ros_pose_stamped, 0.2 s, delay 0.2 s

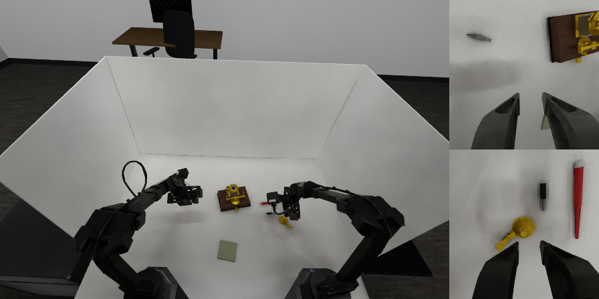R 322 -251 78, 3 0 -100, 100 -5 3, 27. L 332 178 144, 18 -34 -92, 0 -94 35, 27. Camera -114 69 943, 70 -3 -72, -1 -100 3
right_pose: {position: {x: 0.3216, y: -0.2511, z: 0.0783}, orientation: {x: 0.726, y: 0.688, z: 0.010, w: 0.011}}
right_gripper: {position: 0.0272}
left_pose: {position: {x: 0.3318, y: 0.1780, z: 0.1437}, orientation: {x: 0.980, y: 0.016, z: 0.087, w: 0.175}}
left_gripper: {position: 0.0269}

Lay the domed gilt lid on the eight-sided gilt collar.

right_pose: {position: {x: 0.3149, y: -0.2545, z: 0.0685}, orientation: {x: 0.727, y: 0.686, z: -0.006, w: 0.003}}
right_gripper: {position: 0.0269}
left_pose: {position: {x: 0.3319, y: 0.1779, z: 0.1439}, orientation: {x: 0.980, y: 0.015, z: 0.087, w: 0.175}}
left_gripper: {position: 0.0262}
